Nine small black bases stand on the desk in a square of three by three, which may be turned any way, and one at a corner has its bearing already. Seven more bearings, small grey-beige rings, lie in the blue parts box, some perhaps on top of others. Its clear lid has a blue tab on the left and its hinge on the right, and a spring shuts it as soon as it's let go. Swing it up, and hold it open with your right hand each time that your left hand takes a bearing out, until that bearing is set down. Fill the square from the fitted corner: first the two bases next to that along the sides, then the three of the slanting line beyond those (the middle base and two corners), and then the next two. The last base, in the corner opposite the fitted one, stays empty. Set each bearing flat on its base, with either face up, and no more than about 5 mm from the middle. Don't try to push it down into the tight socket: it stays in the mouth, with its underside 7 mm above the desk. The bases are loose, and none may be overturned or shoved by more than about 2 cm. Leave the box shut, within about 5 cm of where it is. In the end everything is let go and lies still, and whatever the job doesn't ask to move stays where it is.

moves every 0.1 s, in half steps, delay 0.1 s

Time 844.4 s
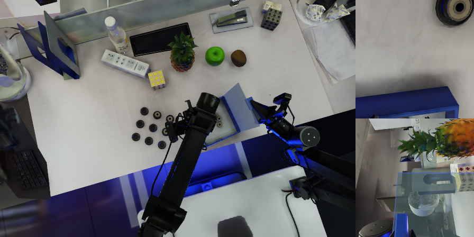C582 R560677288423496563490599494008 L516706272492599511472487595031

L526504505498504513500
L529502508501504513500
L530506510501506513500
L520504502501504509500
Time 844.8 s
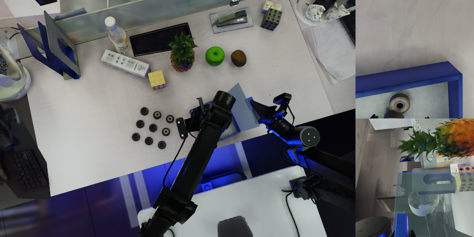C582 R560677288423496563490599494008 L525706274486598513478484596031

L511504503501502509500
L510502505501502509500
L514502503501502509500
L514502501500502507500
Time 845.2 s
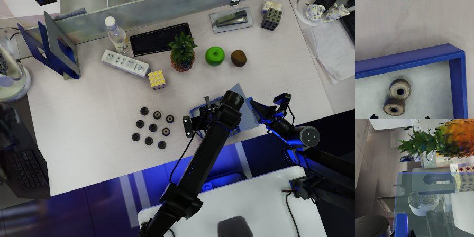C582 R560677288423496563490599494008 L528707275483598513480483597031

L511502503500502507500
L509504504501502509500
L510504501501502509500
L507502500500500507500
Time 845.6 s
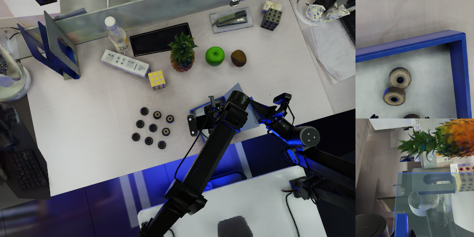C582 R560677288423496563490599494008 L531707275481597514483483597031

hold
L495502499
L493502500
L494502501
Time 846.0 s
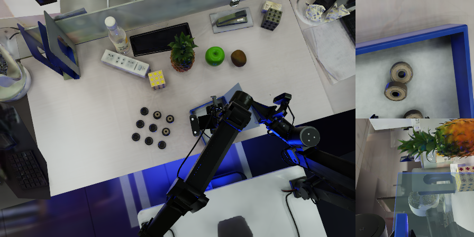C582 R560677288423496563490599494008 L531707275480597514483483597031

hold
hold
hold
hold
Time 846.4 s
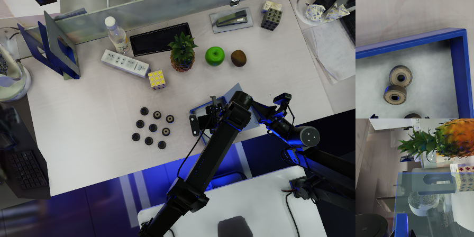C582 R560677288423496563490599494008 L531707275478597514483483597031

hold
L503516498
L505528497
L506532499
L508524502
L508520502
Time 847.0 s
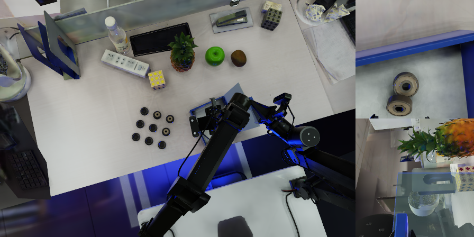C582 R560677288423496563490599494008 L531712275478597513482483597031

L507514500
L502514499
L498514501
L497512502
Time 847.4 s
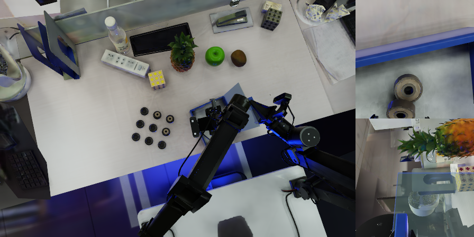C582 R560677288423496563490599494008 L531715274478597513482483597031

L498508504
L495506503
L498502504
hold
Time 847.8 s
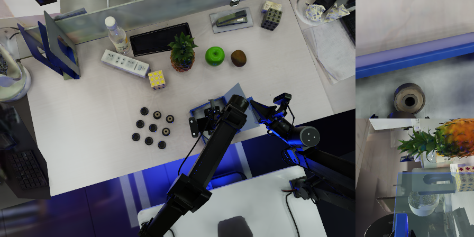C582 R560677288423496563490599494008 L531717274478597512482483597031

hold
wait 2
L501498502502502499480
L501498502502502499480
L500498500502500499488
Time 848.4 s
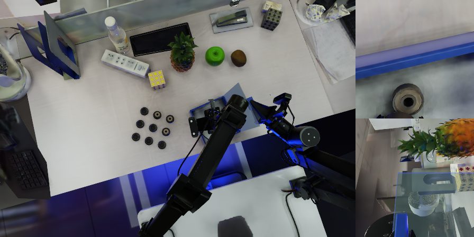C582 R560677288423496563490599494008 L531717275478597513482483597021

L500498500500500500491
L500484500500500500491
L500470500500500500491
L500446496
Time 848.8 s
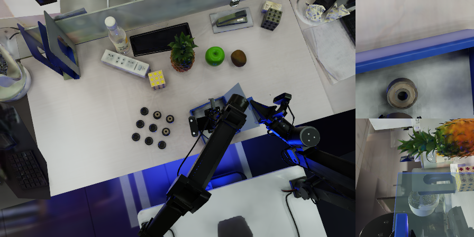C582 R560677288423496563490599494008 L531715276479597514482482597020

L500424496
L499448494
L496484490
L499506491
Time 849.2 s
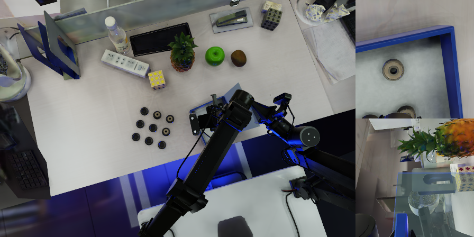C582 R560677288423496563490599494008 L531704276479597515482481597020

L501506495
L501506495
L502506496
L502506496
L501504497
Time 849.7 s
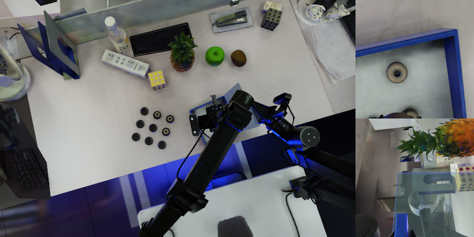C582 R560677288423496563490599494008 L531705275478597514483482597020

hold
hold
L476504503500492493490
L450506507502484487490
L437498515507478481490
